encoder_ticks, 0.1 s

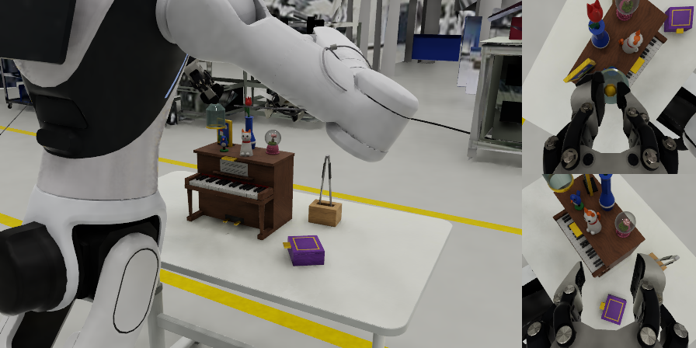R joints 112 28 -110 -128 -22 -12 54, 386 -142 330, 44 63 -64, 82 -57 0, 60. L joints 27 -43 -35 -118 19 6 -72, 413 74 343, 33 -47 -82, -81 -59 1, 14. Camera -658 -730 565, 81 50 -31, 52 -85 0
3317,2366,800,589,1793,1914,2660,60,2354,1556,1647,705,2269,2120,1228,14

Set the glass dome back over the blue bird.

3299,2344,820,575,1805,1917,2652,61,2338,1532,1659,722,2276,2129,1226,1
